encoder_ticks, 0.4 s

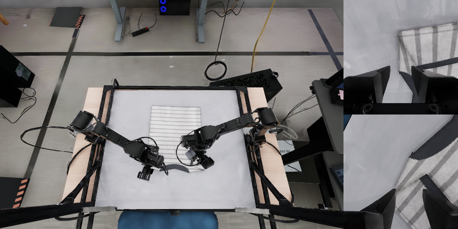R joints 9 107 67 -40 -27 -22, -133 -114 69, -47 8 -88, 75 56 -35, 30. L joints -22 105 63 -32 5 -9, -158 122 44, -18 -22 -96, 96 -26 -12, 34. Camera -295 19 1035, 42 0 -91, 1 -100 0
2150,3265,2815,1588,1745,1801,30,1794,3247,2762,1678,2103,1940,34

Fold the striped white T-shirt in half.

2222,3237,2775,1656,1844,1975,35,1794,3247,2762,1678,2103,1940,35
